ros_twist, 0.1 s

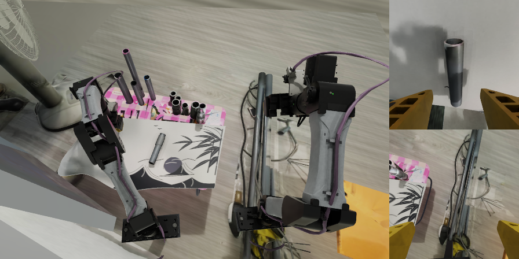R 277 -264 321, 50 -3 -87, -4 -100 1, 94. L 392 369 75, -15 0 -99, -5 -100 0, 56. Camera -92 39 904, 48 -2 -88, -9 -100 -2

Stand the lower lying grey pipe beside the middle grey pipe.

right_twist: {linear: {x: 0.000, y: 0.000, z: 0.000}, angular: {x: 0.00, y: 0.00, z: 0.00}}
right_gripper: {position: 0.094}
left_twist: {linear: {x: 0.046, y: 0.028, z: -0.112}, angular: {x: 0.10, y: -0.22, z: -0.01}}
left_gripper: {position: 0.056}
